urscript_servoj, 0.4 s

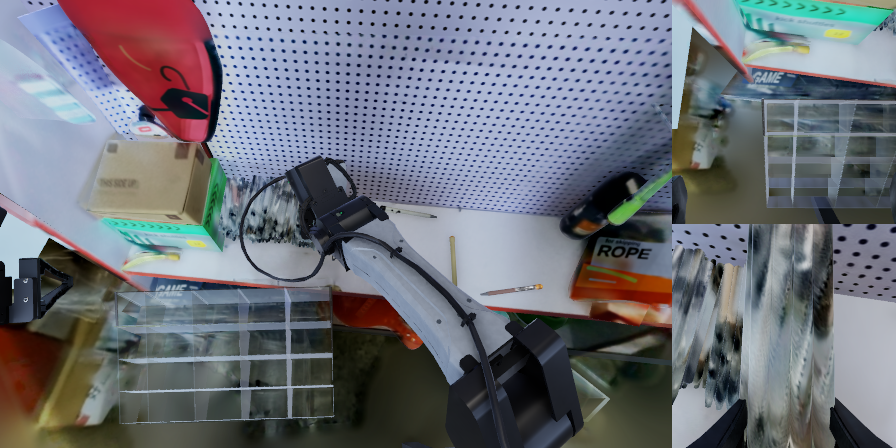R joints 29 108 87 -35 16 23, 443 -32 142, 60 3 -80, 3 -100 -2, 39. L joints 34 84 103 -87 15 31, 266 358 297, 45 -1 -89, 0 -100 1, 98. Camera 108 -30 706, 48 -2 -88, -5 -100 0
servoj([0.5111, 1.8819, 1.5221, -0.6164, 0.2730, 0.4019]) # right
rq_move(154) # right
servoj([0.6005, 1.4628, 1.8040, -1.5249, 0.2665, 0.5425]) # left
rq_move(0) # left

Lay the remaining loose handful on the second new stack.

servoj([0.6271, 2.1415, 1.7977, -0.7704, 0.4086, 0.6701]) # right
rq_move(255) # right
